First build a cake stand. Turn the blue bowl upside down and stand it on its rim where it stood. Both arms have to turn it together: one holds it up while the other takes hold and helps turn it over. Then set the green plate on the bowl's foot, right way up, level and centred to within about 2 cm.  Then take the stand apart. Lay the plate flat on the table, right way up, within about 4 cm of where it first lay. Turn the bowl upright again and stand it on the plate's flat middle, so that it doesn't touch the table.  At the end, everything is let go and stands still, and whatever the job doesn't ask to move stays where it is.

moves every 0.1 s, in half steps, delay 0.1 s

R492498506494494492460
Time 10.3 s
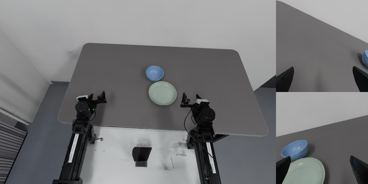C559 R580686359493514599596528503085 L442695368518523596589455494085

R483498515487488485460
R470494526483482477469
R464490532480478473488
R462492538480478471500
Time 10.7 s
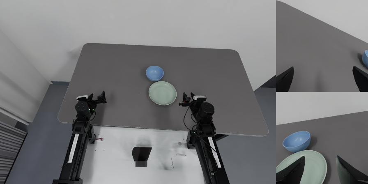C559 R575687362485526595598520510043 L442695368518523596589455494085

R460496541480480469500
R457502545478480469500
R457506547478480469500
R455512547478480469500
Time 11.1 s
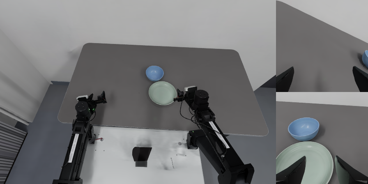C559 R566687370478544587597505523042 L442695368518523596589455494085

R453514549476478469500
R451516551476480469500
R449518551476480471500
R451522549476480471500
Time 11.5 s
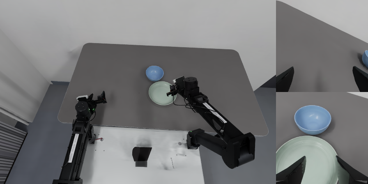C559 R556689379475561575592491537042 L442695368518523596589455494085

R451522549476478469500
R472516530485486479500
R472520528483486479500
R462522538478484475500
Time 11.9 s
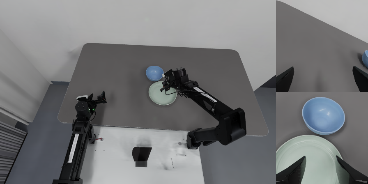C559 R548692387477574564585483550042 L442695368518523596589455494085

R451528547474480472500
R455532543474478470500
R458534541474478470500
R460536537472478470500
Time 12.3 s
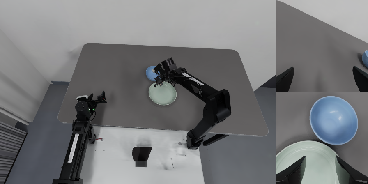C559 R540696395482584552576479562042 L442695368518523596589455494085

R466536530472478468500
R472534526474480470500
R485528513481486479500
R491526509481488481500
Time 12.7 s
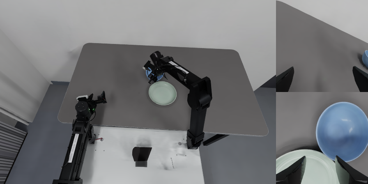C559 R531701403492593535561477576042 L442695368518523596589455494085

R489522511481488481500
R489526509483488481500
R494524502485490485500
R498522502487492485500
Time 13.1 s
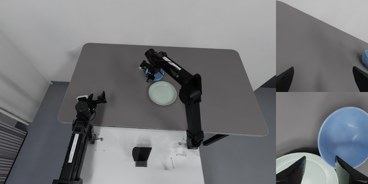C559 R528703406498596527554478581042 L442695368518523596589455494085

R498520502487492485500
R496522500485490485500
R498524500483490485500
R500524500485490485500
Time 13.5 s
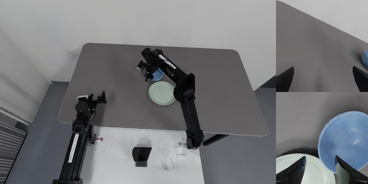C559 R526705408504598521546479586042 L442695368518523596589455494085

R502520496489494489500
R504514494492498495500
R504510496
R504512496
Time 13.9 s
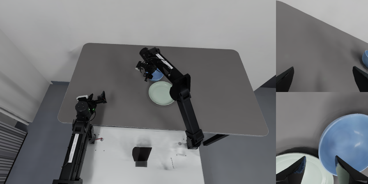C559 R526706408508598518542481588042 L442695368518523596589455494085

R506514496
R506516496
R504512498
R502508498
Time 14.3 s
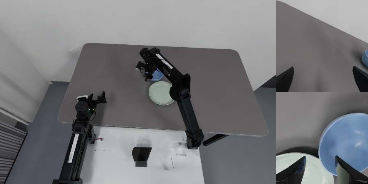C559 R526707408509598516543481589042 L442695368518523596589455494085

hold
hold
hold
R504522504502500500494
R506544508502500500494
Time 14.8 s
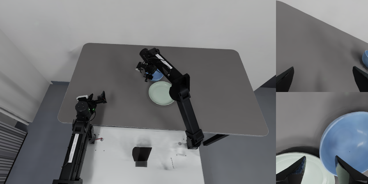C559 R527708408509598515542482589042 L442695368518523596589455494085

R507550512
R505544514
R501530510
R500522508
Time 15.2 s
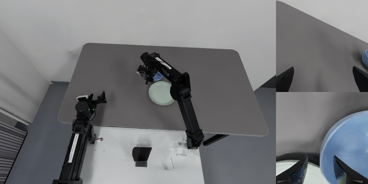C559 R528717408510598515543482589037 L442695368518523596589455494085

R498512504500500500464
R500506502500500500464
R500502502500500500478
hold
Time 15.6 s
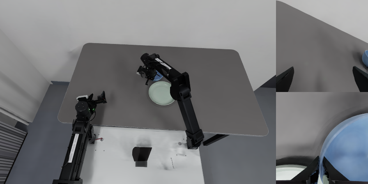C559 R528719409509598516543482589004 L442695368518523596589455494085

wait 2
R499478490502498506498 L510498503497506490500
R499454482503496514498 L518494507497514480500
R496434472508494528498 L535486512496520472500
R492426472512492539498 L547478515498524470500
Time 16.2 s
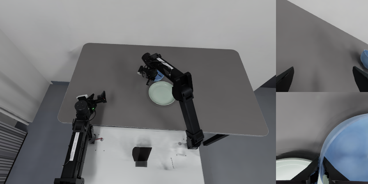C559 R529715406504599516542484589004 L444696369524525594585448492085

R490430469515490543498 L555472521498522468500
R486434467515490545498 L560464524500522468500
R486438463515490545498 L564460528502522468500
R484438463515490545498 L566458530502520468500
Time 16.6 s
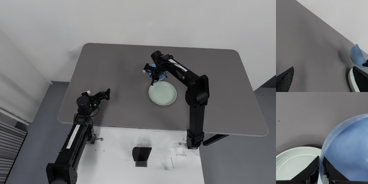C559 R529703399479595522542489590004 L454694372542523588572433484085

R486442463515490545498 L570456530502520468500
R486444463515488545498 L572456532500518468500
R487460477512492531498 L548466523503512478500
R485460477512492529498 L546466523503512478500
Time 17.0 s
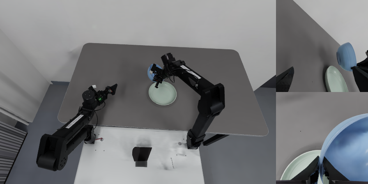C559 R528694391454585526541494591004 L467689377556517581556420478085

R486458469514492535498 L558468524500514474500
R490460475512492531498 L549470521501512478500
R489458477512492533498 L551468521501512478500
R488460471512492535498 L562468524499516476500
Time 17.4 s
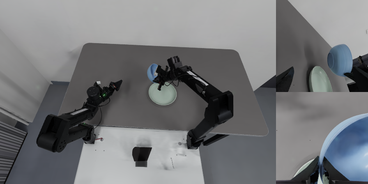C559 R527689385440574529538495592004 L476685381564510576543413476085

R488464475510492529498 L549474519499514480500
R489460477514492533498 L549474517499514478500
R490460471514492537498 L563474518498516474500
R491464479512492531498 L549480515499514480500
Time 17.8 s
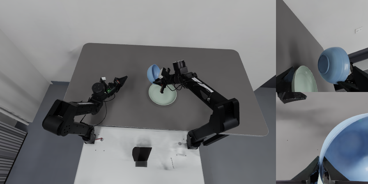C559 R527685380426561530536498593004 L486682385571503570529408475085

R489460481512490533498 L549476513499514478500
R493462478512492535498 L555478515497516476500
R493466480512492529498 L545484509497514480500
R491466487514492529498 L536486506499512482500
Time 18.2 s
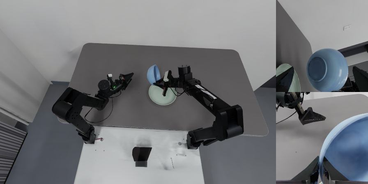C559 R526681375415544529533500595004 L496679387577495564514404475085

R493468488512492527498 L536488506499512482500
R495470488512492527498 L536488504499514482500
R495470490511494521498 L528490502499512486500
R496474492509494519498 L522492501497510488500
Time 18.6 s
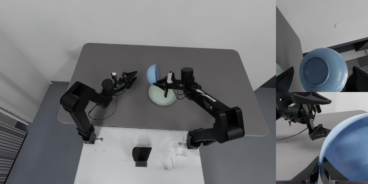C559 R525679374409530528530501595004 L502676389580487558502403476085

R496476492509494517498 L520496499497508490500
R498478494509496517498 L520498497497508490500
R498480494509496517498 L518500499499508490500
R498480494509496515498 L518498499499508490500
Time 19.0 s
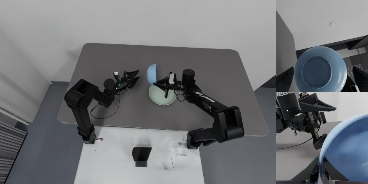C559 R525677373406520527528501596004 L506675389582482555494403478085

R498478494509494515498 L518498499499510490500
R498480494509496511498 L512498497500508494500
R500484496506498508498 L506502498
R500488496504498504498 L504504498
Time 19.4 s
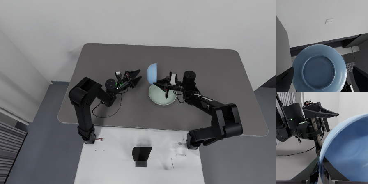C559 R525675373404513526527501596004 L508675389583478552488403478085

R500490496 L504504500
R500492496 L504506500
R500492496 L502506500
R500492496 L502504498
